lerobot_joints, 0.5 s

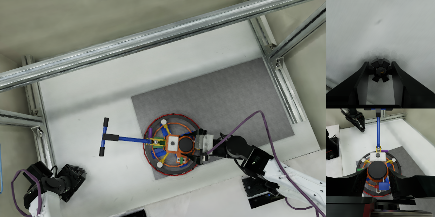R joints 41 72 28 28 -25 -8, 232 -13 151, 38 89 -27, 92 -38 3, 62. L joints 30 92 53 -50 -1 -96, 245 414 37, 2 2 -100, -81 -59 -3, 39. Camera 233 70 956, 18 -5 -98, -28 -96 0
{"right_j1.pos": 40.9, "right_j2.pos": 72.4, "right_j3.pos": 28.1, "right_j4.pos": 27.6, "right_j5.pos": -25.1, "right_j6.pos": -8.3, "right_grip.pos": 72, "left_j1.pos": 30.2, "left_j2.pos": 92.0, "left_j3.pos": 53.2, "left_j4.pos": -50.3, "left_j5.pos": -1.2, "left_j6.pos": -95.6, "left_grip.pos": 45}

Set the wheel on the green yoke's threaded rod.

{"right_j1.pos": 40.9, "right_j2.pos": 72.4, "right_j3.pos": 28.1, "right_j4.pos": 27.6, "right_j5.pos": -25.1, "right_j6.pos": -8.3, "right_grip.pos": 25, "left_j1.pos": 15.3, "left_j2.pos": 84.6, "left_j3.pos": 70.4, "left_j4.pos": -54.5, "left_j5.pos": -8.1, "left_j6.pos": -98.8, "left_grip.pos": 0}
